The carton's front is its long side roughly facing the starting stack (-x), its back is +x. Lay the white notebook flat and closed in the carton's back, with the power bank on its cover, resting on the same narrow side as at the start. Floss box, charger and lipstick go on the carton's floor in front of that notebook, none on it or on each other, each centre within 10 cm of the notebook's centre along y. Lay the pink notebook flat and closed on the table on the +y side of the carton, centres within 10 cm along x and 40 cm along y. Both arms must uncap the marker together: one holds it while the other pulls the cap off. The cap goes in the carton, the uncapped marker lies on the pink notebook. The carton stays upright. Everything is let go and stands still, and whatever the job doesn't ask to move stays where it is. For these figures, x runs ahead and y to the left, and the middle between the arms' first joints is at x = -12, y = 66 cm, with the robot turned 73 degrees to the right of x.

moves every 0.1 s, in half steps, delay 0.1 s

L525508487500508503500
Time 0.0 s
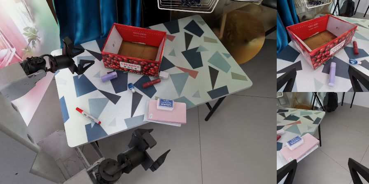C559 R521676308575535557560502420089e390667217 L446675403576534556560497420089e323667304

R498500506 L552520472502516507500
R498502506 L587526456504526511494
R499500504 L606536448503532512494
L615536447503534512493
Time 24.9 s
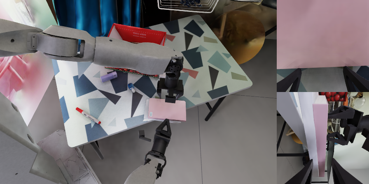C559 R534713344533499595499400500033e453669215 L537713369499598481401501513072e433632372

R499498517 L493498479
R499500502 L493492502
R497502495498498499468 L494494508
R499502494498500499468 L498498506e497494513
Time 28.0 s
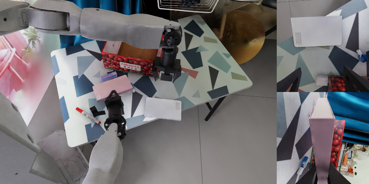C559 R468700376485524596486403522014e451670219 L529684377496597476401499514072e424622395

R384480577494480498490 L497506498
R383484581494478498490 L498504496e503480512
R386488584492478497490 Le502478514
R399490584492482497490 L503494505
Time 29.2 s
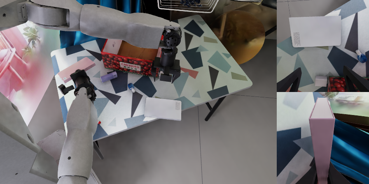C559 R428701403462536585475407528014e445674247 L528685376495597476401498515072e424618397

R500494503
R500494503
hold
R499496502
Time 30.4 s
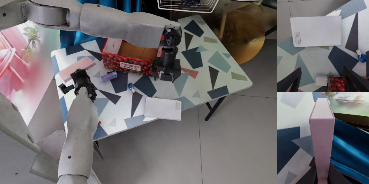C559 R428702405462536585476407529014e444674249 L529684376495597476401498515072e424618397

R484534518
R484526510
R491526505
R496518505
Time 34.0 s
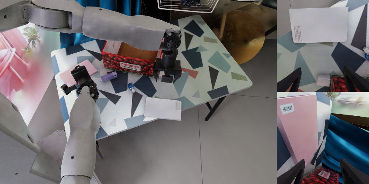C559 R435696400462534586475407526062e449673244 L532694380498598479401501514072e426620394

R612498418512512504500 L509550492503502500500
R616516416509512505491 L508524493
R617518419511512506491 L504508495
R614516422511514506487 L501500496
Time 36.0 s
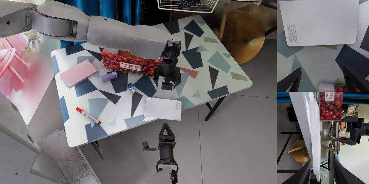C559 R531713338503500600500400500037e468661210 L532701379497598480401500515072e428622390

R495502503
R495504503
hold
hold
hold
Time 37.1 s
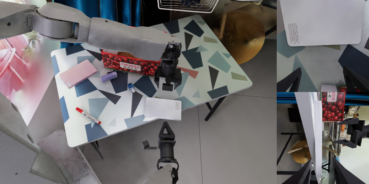C559 R532716342501501600499400501037e469662215 L534706379499598481401502515072e430623387

R501504528 L495556486
R504500524 L499542489
R505500514 L499528494
R504500508 L498520496
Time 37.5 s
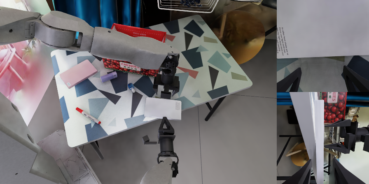C559 R532716347499499600499400499037e470664220 L533715377498598482401501516072e431626382

R498502506 L498514496
R498502506 L497514498
R499504502 L497512498
L497510498
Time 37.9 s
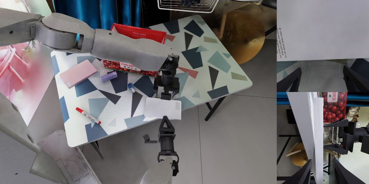C559 R532716348499499600499400499037e470664220 L533717376498598482401501515072e432627380

L495506486
L494504475500496500500
L490504467500494500500
L490504464500494500500
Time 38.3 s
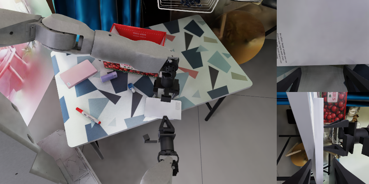C559 R532716348499499600499400499037e470664221 L533717372499598482401501514072e431628380

L488506470499494502500
L489506471
R500500500498500499463 L491498488
R500500500500500500463 L495488506
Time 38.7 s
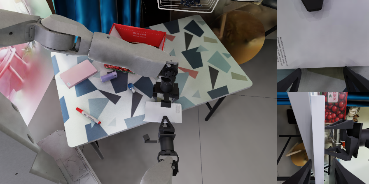C559 R532716347499500600499400500023e470664221 L532717367499598482401501512072e430629381

R500498500500500500478 L495490513
R500496500500500500490 L496496512
R500498500500500500490 L499498507
R500496500501500498490 L499498504
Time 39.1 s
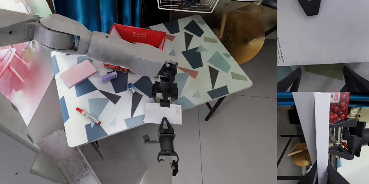C559 R531717348499501600499400501012e470664221 L531717368498598482401500512072e429629382

L500498503
L499498504
hold
hold
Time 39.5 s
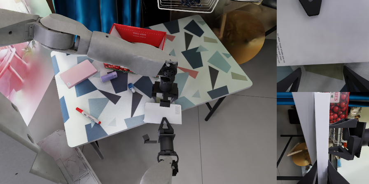C559 R531717347499501600499400501012e470664221 L531716369498598482401500512072e429629382

hold
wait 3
L500480500498496499500
L497460500497496498500
L489444501483490492500
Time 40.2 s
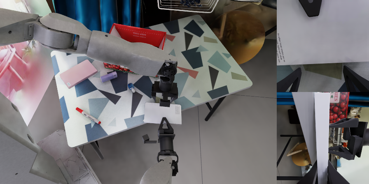C559 R531717347499501600499400501012e470664221 L530713367499598481401501510072e427629385

L488456509483488492500
L473456515473482489500
L457474507464480487500
L451492497467484490500
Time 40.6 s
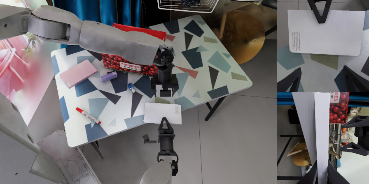C559 R531717347499501600499400501012e470664221 L529700366511592462401511499072e417630394

L441504510464480487500
L437506509459476481500
L441502497464480485500
L430520511469482488500
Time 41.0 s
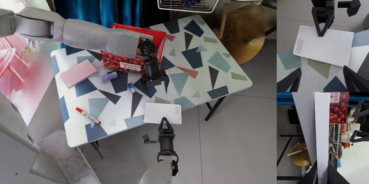C559 R531717347499501600499400501012e470664221 L520698368528578443404520481072e399637401

L448514508476486489500
L442502500472484483500
L443504508480484487500
L431502507475480483500e391536496
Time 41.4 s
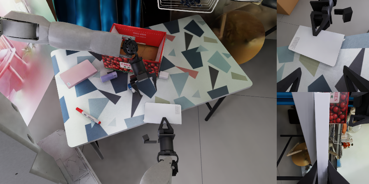C559 R531717347499501600499400501012e470664220 L511697369542563435409525466072e381643403

L432510513480484487500e401530491
R500482500499498502490 L423508514478480483500e385526491
R500480500 L424512509483482486500
R498468499500496503490 L419512510483482486500
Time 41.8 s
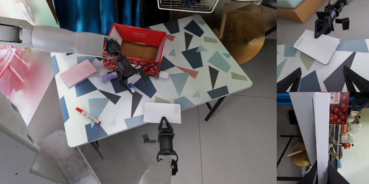C559 R530715349497501600499400501012e470663220 L499697372557549434418529451072e363646402

R505478494 L430504511484482488500
R505448506495488509490 L426496513484480485500
R504460508495490509490 L443504508489486491500
R505428519497484508490 L434504507487486490500
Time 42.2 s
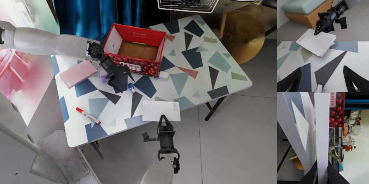C559 R528709349491504600504400504012e472661217 L487695375569536438428531438072e346647401

R513446513498492506490e539476490 L454502507492490491500
R502428537491484508490e554470499 L454498504490488490500
R506408561485482513490 L452502506492488491500
R492394588482480514490 L466502504495490494500
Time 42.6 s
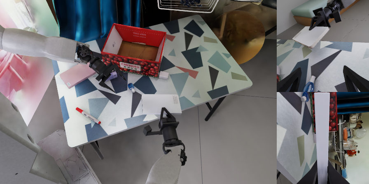C559 R528700355481514597511402516012e480657218 L480694377577527442437532430072e336645401

R492380608487486510490e563472556 L478508498
R477398617482490506490e558474566 L494504498
R473414619476494504490 L504498498
R471420622479500501490
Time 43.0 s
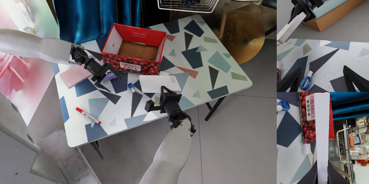C559 R525684375474528593516407532012e489653229 L476695377577527443437531429072e332644400

R464422627482504501490
R457436629478504498490
R452446630478506496490
R451458634478508493490
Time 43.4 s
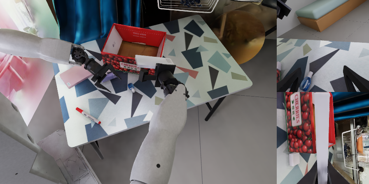C559 R520673397480543588517413547012e493651248 L476695377578527443437532429072e332644400

R451468634479508491490
R451480637479508488490
R455490630480510490490
R468492587488506493490
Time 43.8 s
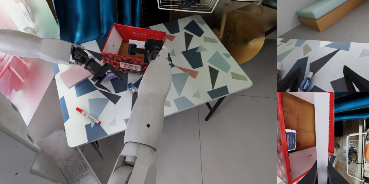C559 R512673421489559580515421559012e491649270 L476695377578527443437532429072e332645400

R467498578489504494490
R473512583486506492490
R485522577485510491490
R469506572491504495490
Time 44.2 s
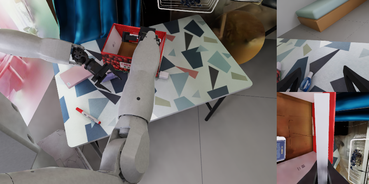C559 R509676435498566575514426566012e487645286 L476695377578527443437532429072e332645400

R470494545
R488494519
hold
R512502494
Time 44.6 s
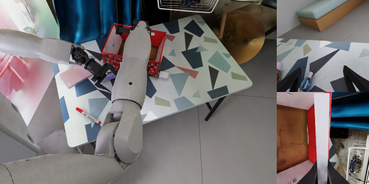C559 R502675442496567575513426566012e484642294 L476695377578527443437532429072e332645400

R511502496
R507500498
R503498500
hold
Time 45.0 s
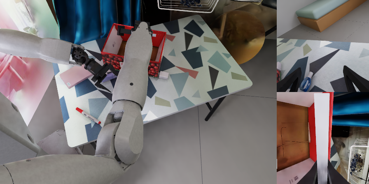C559 R503676441497567574514427567012e484643294 L476695377578527443437532429072e332645400

hold
R498526506500504497490
R493554512501506496490
R488578516498506496490
R471590518497504498490
R467584520498504499490
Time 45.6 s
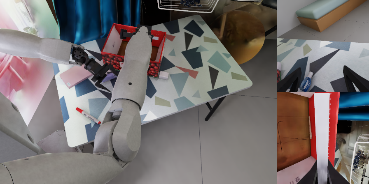C559 R506687443503567574514427566012e481643297 L476695377578527443437532429072e332645400

R470572522501504498490
R480560520500504497490
R486550517
R487536513501502498490
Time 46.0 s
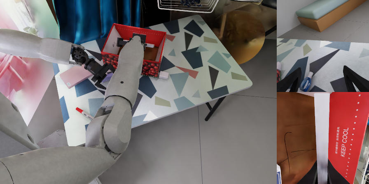C559 R502700446506568573515427566012e475644301 L476695377578527443437532429072e332645400

R489526511
R490516510e499492512
R489514507e503490510
R495504506500500500490
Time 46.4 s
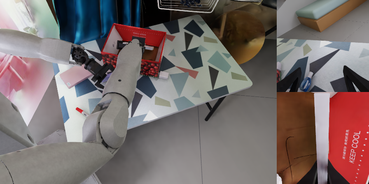C559 R501705447507567574514426566012e473644304 L476695377578527443437532429072e332645400

R499502504
R498502503500502500514
R493502502500500500511
R494504501500500500510
